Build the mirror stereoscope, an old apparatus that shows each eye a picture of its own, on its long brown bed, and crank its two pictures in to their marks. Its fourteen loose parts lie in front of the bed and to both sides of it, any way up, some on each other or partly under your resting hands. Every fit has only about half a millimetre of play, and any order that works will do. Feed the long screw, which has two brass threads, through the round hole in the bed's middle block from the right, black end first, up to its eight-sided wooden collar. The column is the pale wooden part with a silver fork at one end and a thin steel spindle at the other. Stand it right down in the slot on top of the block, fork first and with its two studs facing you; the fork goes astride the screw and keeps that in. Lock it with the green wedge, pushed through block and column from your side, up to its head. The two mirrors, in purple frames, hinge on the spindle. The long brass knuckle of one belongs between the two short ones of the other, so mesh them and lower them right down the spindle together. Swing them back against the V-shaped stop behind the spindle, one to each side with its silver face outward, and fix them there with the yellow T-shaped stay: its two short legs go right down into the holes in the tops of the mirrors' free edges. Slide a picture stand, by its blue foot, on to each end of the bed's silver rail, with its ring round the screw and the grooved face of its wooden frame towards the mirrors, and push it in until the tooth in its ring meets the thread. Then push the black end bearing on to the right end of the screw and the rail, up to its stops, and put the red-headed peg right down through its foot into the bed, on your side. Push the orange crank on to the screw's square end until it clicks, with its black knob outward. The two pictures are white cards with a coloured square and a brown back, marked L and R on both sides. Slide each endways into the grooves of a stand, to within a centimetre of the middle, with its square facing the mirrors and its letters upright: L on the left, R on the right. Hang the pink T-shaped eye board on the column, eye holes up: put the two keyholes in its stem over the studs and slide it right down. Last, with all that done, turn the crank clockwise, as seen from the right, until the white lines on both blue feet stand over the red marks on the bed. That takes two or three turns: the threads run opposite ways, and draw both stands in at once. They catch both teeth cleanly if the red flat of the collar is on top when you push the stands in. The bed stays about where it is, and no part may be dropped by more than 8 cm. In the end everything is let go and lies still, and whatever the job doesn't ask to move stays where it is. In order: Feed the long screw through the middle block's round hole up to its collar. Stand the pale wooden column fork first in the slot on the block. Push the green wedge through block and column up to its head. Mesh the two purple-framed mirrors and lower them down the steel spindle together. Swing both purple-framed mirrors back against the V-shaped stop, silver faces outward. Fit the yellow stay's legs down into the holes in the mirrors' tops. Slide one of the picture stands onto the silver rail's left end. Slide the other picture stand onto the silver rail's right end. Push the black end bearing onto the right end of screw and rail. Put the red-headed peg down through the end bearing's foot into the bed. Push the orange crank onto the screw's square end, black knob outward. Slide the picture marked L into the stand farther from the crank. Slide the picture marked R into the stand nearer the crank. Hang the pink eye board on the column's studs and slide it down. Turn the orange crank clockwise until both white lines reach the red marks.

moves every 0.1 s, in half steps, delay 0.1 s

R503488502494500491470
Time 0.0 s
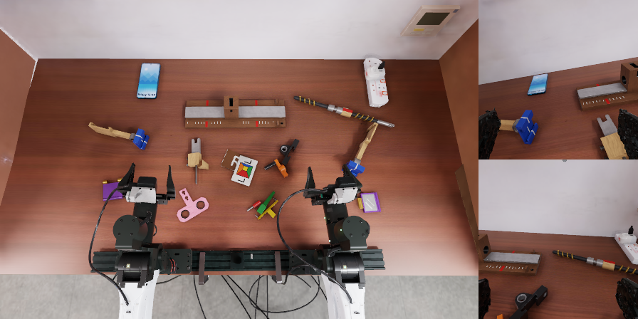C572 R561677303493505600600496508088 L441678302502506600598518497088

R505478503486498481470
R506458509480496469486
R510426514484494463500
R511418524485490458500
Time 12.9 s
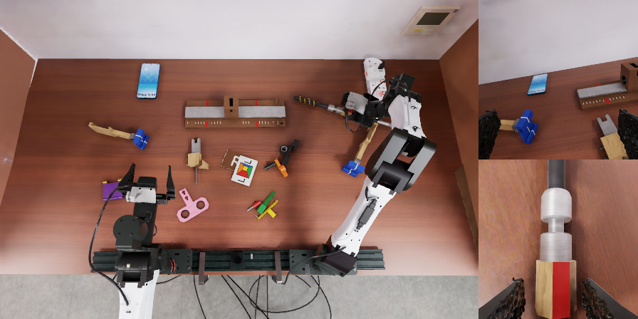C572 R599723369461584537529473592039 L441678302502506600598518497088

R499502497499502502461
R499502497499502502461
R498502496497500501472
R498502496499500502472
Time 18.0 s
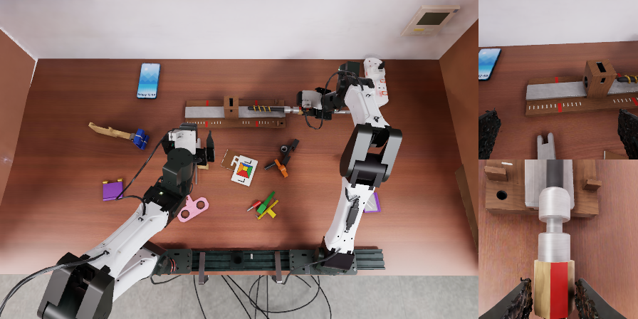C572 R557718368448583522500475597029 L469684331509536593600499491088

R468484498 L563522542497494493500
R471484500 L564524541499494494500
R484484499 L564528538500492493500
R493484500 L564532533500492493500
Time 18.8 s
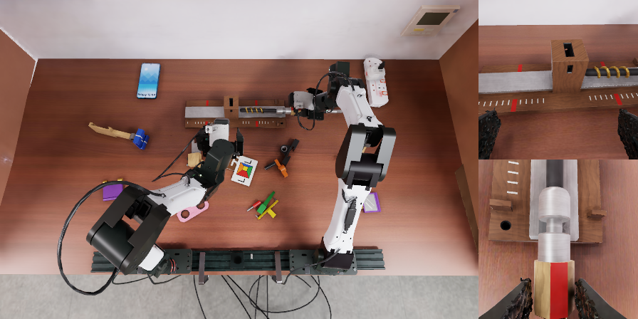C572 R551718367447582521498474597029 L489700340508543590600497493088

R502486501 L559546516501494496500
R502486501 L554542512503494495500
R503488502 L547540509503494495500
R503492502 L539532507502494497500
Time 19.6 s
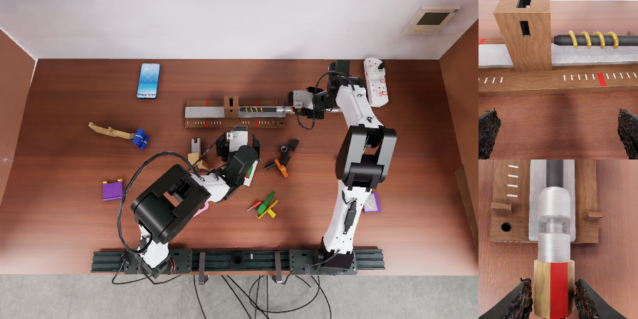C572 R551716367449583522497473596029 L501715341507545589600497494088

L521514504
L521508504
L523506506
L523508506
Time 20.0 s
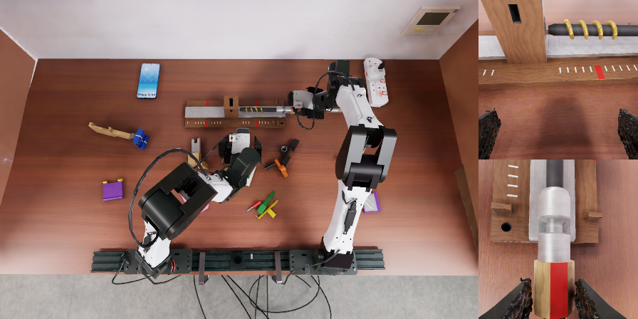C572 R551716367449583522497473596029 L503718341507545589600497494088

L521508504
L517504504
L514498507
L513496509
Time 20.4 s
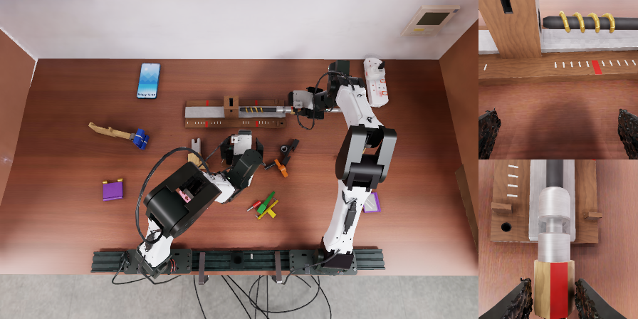C572 R551716367449583522497473596029 L504720340506545589600497494088

L512496508
L511498505
L511498505
L509498504
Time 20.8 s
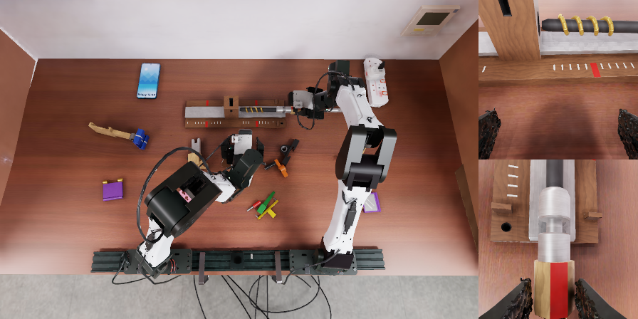C572 R551716367449583522497473596029 L505719341506544589600496495088

L505498503
L503498502
hold
hold
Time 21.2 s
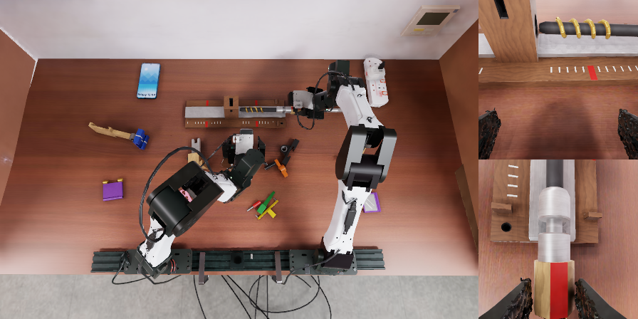C572 R551716367449583522497473596029 L506719341506543590600496495088

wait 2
R501498503501500498490
R499496504501500496490
R499496504
R501496506
R498496506
R498494506
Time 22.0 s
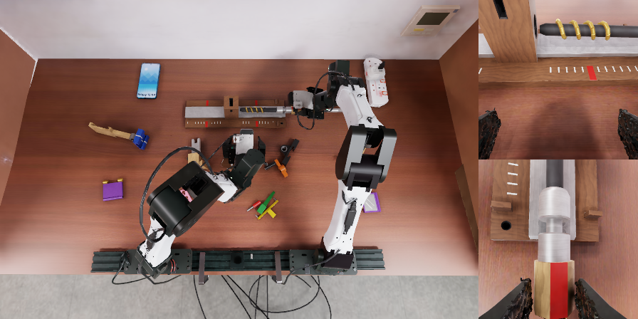C572 R551716367450584522497473596029 L506719341506543590600496495088

R498494506
R497494508
R498496506
hold
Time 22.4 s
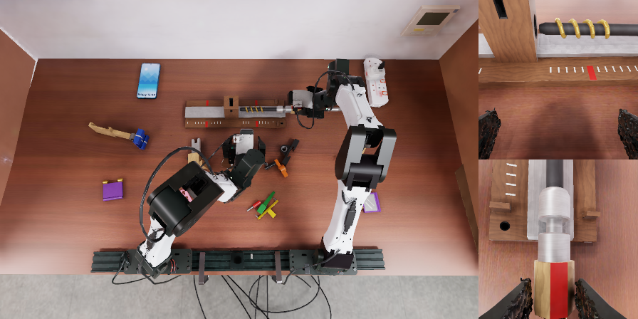C572 R551715368450584522497473596029 L506719341506543590600496495088

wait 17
R496506495
R493510493
R488514489
R486518486496500499490
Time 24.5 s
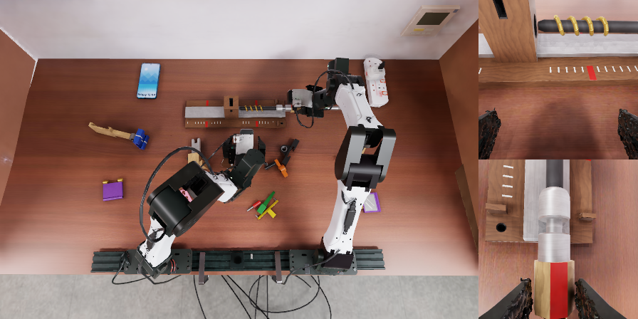C572 R551715369451584523497472596029 L506719341506543590600496495088

R484516480493500500490
R483512482
R487512484
R487512484
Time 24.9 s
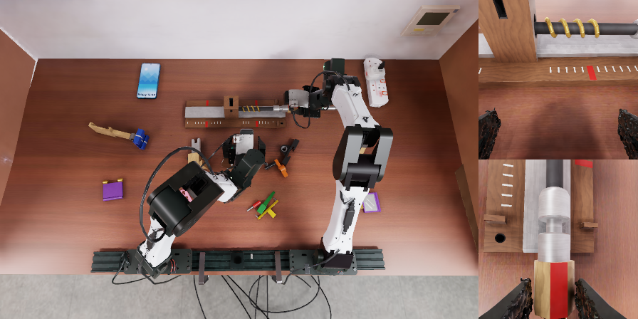C572 R548715368450584522496473596029 L506719341506543590600496495088

R484510487
R486510486
R486508486
R486506486
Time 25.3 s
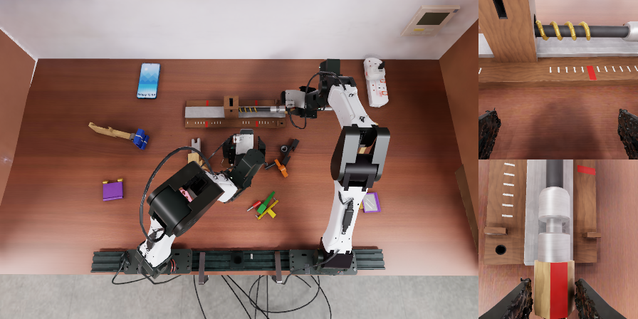C572 R545716368450584522497473596029 L506719341506543590600496495088

R487504487
R484504487
R484504487
R484502484
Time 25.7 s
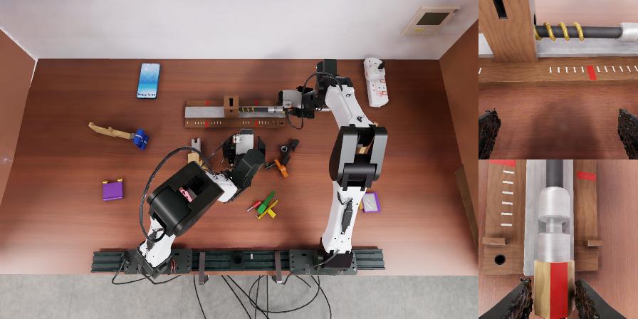C572 R543716368450584522497473596029 L506719341506543590600496495088

R479502484
R475502483
R472502484
R468504483
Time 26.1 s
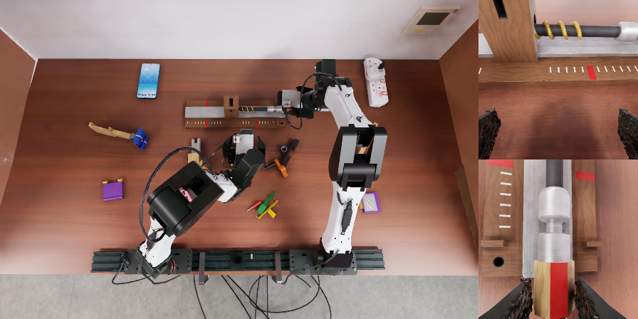C572 R543716368451584522498473596029 L506719341506543590600496495088

R461504483
R458504484
R453502483498496503490
R447502482497494505490
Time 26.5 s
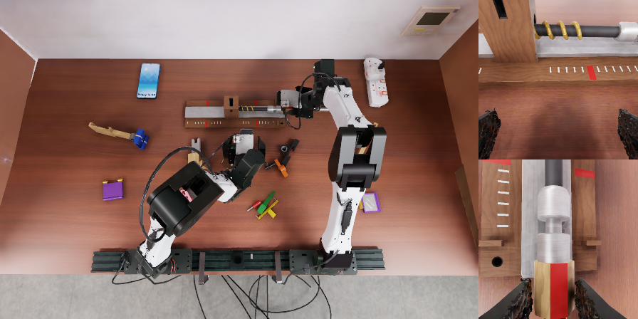C572 R543717368454586523498473596029 L506719341506543590600496495088

R446502481497494508490
R500500500500500500490
hold
R496500499
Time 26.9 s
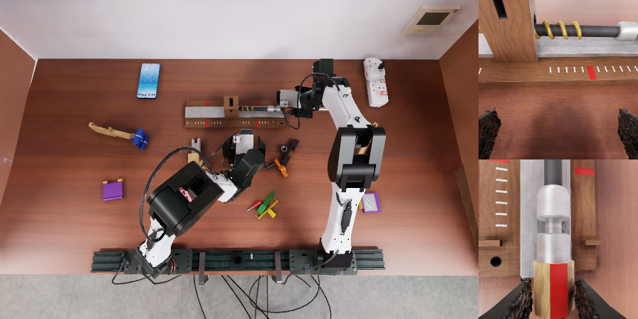C572 R543717369455586523498473596029 L506719341506543590600496495088

R496500499
hold
R499500502
R500500500500500500490
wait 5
R498496499501498498490
R496490499
R494486501501496496490
R493480503503494495490
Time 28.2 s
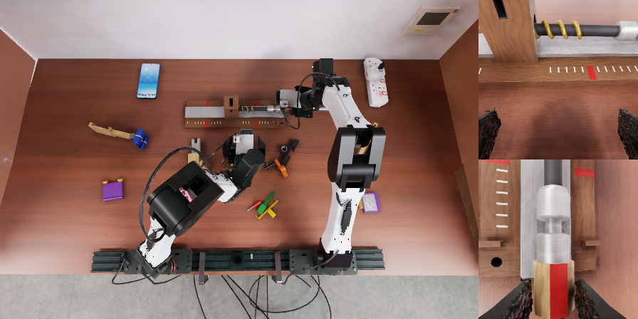C572 R543716368455586523498474596029 L506719341506543590600496495088

R494490506504492501490
R498502506504494505490
R500510507503494509490
R498510506502494511490
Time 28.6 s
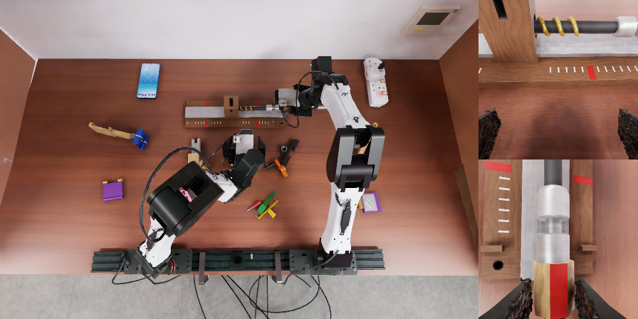C572 R542715369455587523497473596029 L506719341506543590600496495088

R491510499501494510490
R490510493501498510490
R488510489501500510490
R484512480498504511490
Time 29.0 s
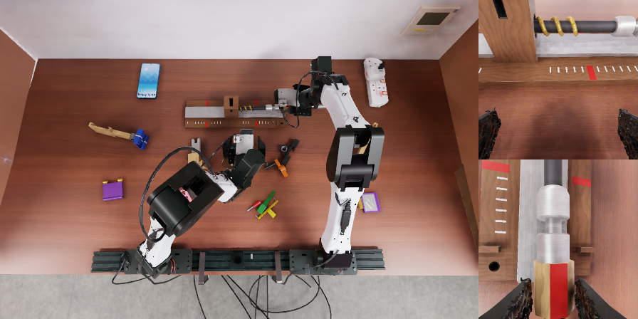C572 R541715369454586524496471596029 L506719341506543590600496495088

R487508472494506508490
R493500474497508505490
R493494474496506499490
R492490476495506497490
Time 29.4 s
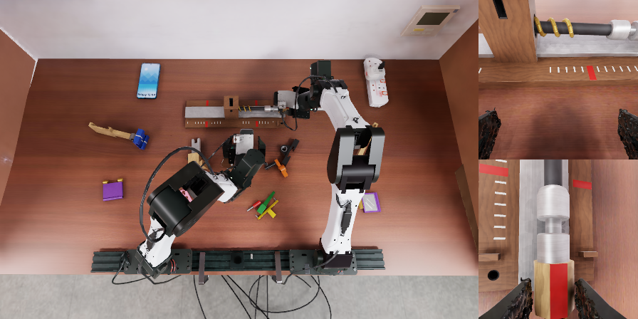C572 R540716368453584526499470595029 L506719341506543590600496495088

R493484478494504494490
R497480479497506491490
R501478484499504490490
R501478491501498491490
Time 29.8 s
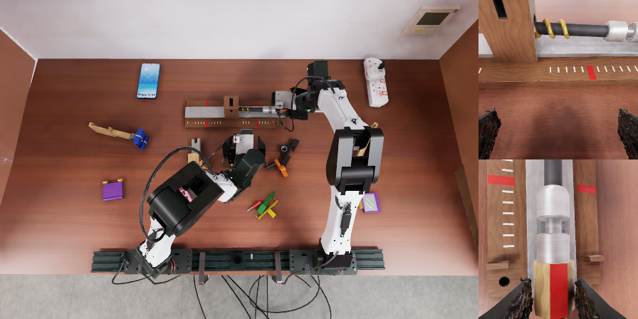C572 R539716367455586525500473596029 L506719341506543590600496495088

R502482497500496493490
R501480506503492492490
R497480512504488493490
R497486512505486496490
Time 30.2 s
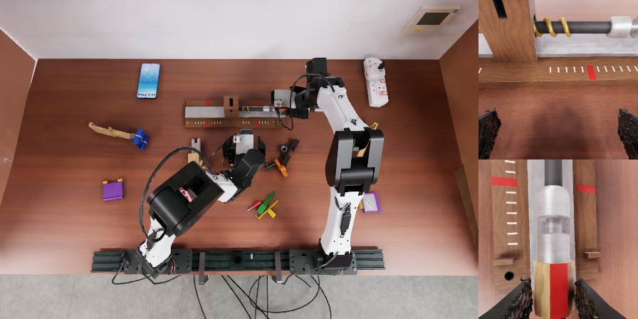C572 R539713367459588524500474597029 L506719341506543590600496495088

R496502514503486502490
R494516513501488506490
R495522511501488510490
R498524511499490512490
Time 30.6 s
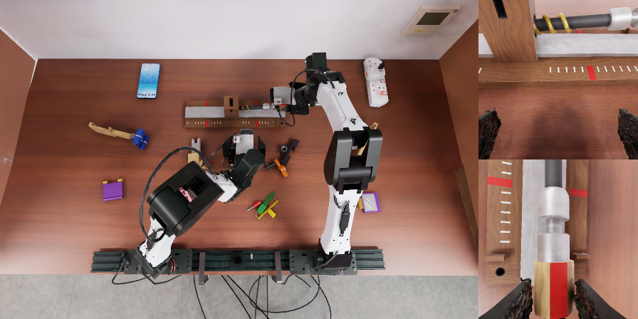C572 R539711369458588523494472596029 L506719341506543590600496495088

R500522507498492511490
R502522501498496511490
R506524494498500511490
R505526489497504512490
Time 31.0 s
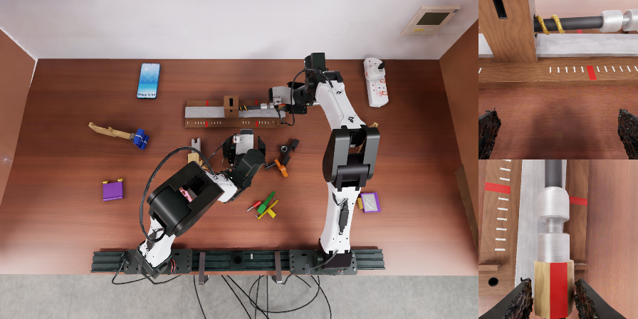C572 R537712370455586522492471595029 L506719341506543590600496495088

R505532482494506516490
R508526481492506512490
R507514478494508506490
R508506477496510499490
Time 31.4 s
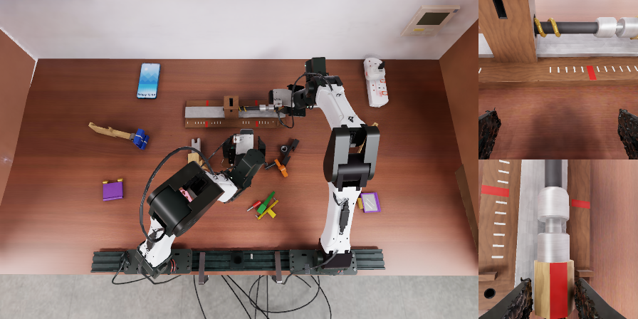C572 R536716369450583523495471595029 L506719341506543590600496495088

R506500473495512497490
R509496472497512493490
R511494476498510492490
R508490484499506487490
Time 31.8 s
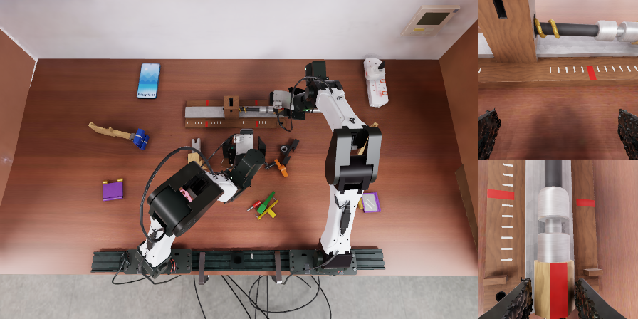C572 R536716367450583524500472596029 L506719341506543590600496495088

R505486489500502486490
R506482492500500486490
R505478496501498484490
R503480499503496485490
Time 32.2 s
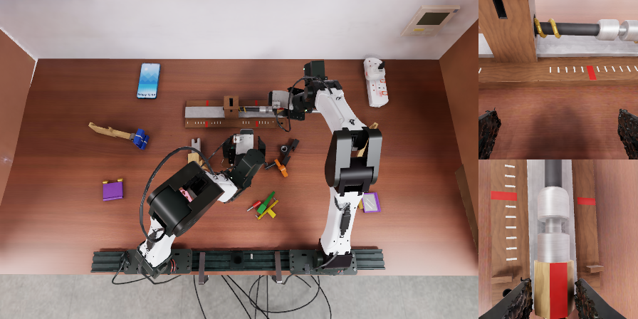C572 R536715366454585524501473596029 L506719341506543590600496495088

R504484505505494489490
R505490511506490492490
R504492515504486493490
R504498519505484496490
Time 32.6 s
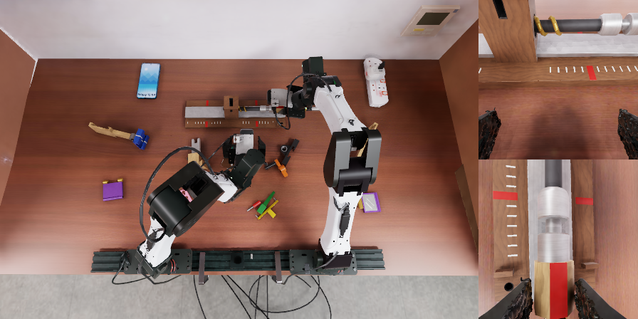C572 R536712367458587524499474596029 L506719341506543590600496495088

R501508517503486499490
R499518512501490506490
R498524506499494509490
R498530503498494513490
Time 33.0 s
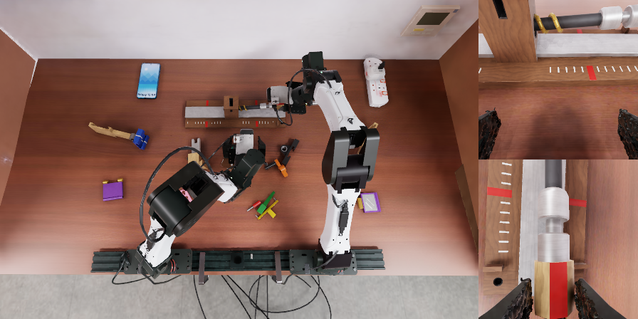C572 R536711369457588523493472596029 L506719341506543590600496495088

R498532503500494514490
R501528503498496513490
R507526493496502509490
R512526486496508509490
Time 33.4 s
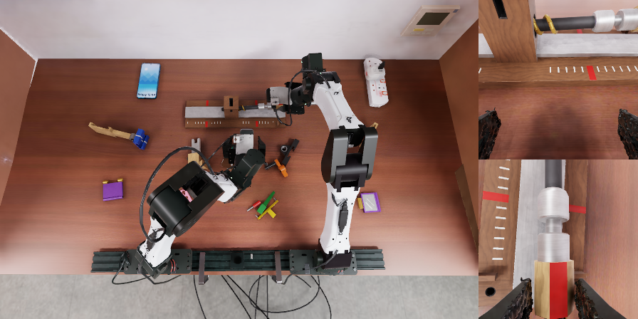C572 R535713370454586523492470595029 L506719341506543590600496495088

R513526480494512508490
R519518475492514504490
R523502477494512494490
R524494482496510488490
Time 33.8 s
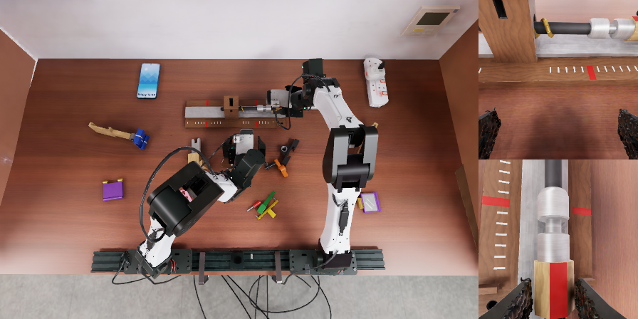C572 R534716369450583523497471596029 L506719341506543590600496495088

R523490487498508484490
R527494492499506487490
R531496497501504488490
R531498501499502490490
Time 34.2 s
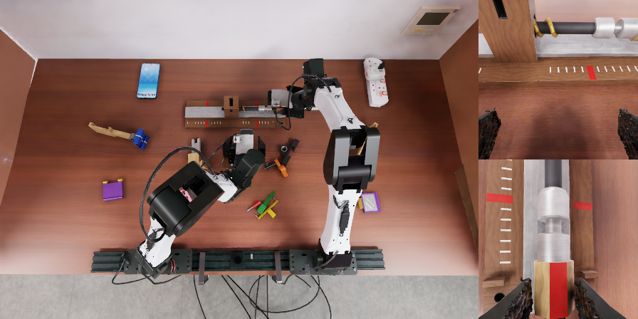C572 R535715368452584524498472596029 L506719341506543590600496495088

R529498500501502491490
R527498503503502492490
R525500502503502492490
R525500502503502492490
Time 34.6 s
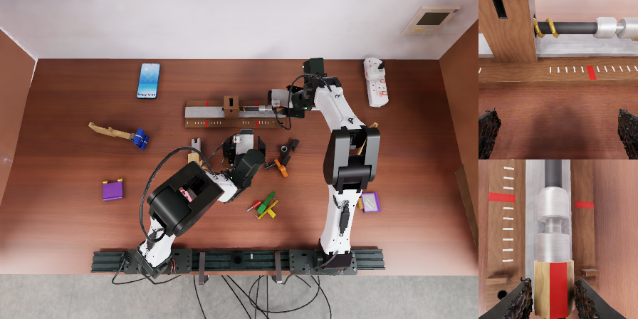C572 R535714367453585523499473596029 L506719341506543590600496495088

R525500502503502492490
R525500502503502492490
R525502502503502492490
R521500502502502494490
R514500500
R510500499
